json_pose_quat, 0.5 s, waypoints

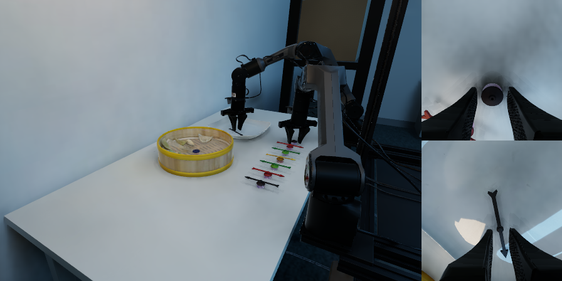R 411 -166 31, 0 0 -100, -65 -76 0, 20. L 169 -182 16, 6 -8 -100, -83 -56 0, 34. Camera -8 784 399, 46 -80 -38, -87 -50 0
{"right": {"position": [0.411, -0.166, 0.031], "rotation": [0.002, -0.939, 0.344, -0.001], "gripper": 0.020}, "left": {"position": [0.169, -0.182, 0.016], "rotation": [0.021, 0.883, -0.466, 0.044], "gripper": 0.034}}

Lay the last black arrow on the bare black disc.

{"right": {"position": [0.411, -0.165, 0.021], "rotation": [0.001, -0.940, 0.341, -0.003], "gripper": 0.021}, "left": {"rotation": [0.021, 0.884, -0.465, 0.044]}}
